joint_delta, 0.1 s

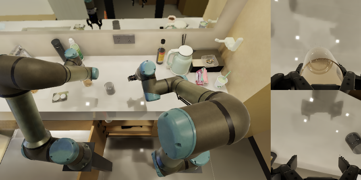R joints 105 -86 129 -162 -88 -4, 474 -37 228, 44 16 -88, -34 94 0, 87. L joints 83 -62 114 -146 -90 -12, 565 374 70, 5 1 -100, -9 100 0, 73. Camera -114 -45 1078, 50 3 -87, 1 -100 -2

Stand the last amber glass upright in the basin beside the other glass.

R500500500500500500501 L543465488544498544460
